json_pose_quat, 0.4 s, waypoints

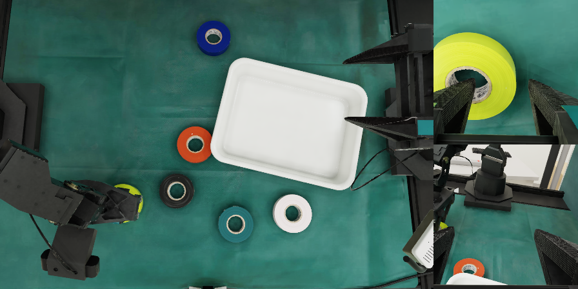R -4 -181 295, -2 100 -2, 99 2 10, 67. L -145 196 19, 0 0 -100, 15 99 0, 44. Camera -137 3 676, 16 -3 -99, 1 -100 3
{"right": {"position": [-0.004, -0.181, 0.295], "rotation": [0.471, -0.475, -0.536, -0.515], "gripper": 0.067}, "left": {"position": [-0.145, 0.196, 0.019], "rotation": [0.001, -0.075, -0.997, 0.001], "gripper": 0.044}}

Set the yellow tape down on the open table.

{"right": {"position": [-0.004, -0.181, 0.296], "rotation": [0.472, -0.474, -0.535, -0.516]}, "left": {"position": [-0.146, 0.197, 0.016], "rotation": [0.005, -0.073, -0.997, 0.002], "gripper": 0.010}}
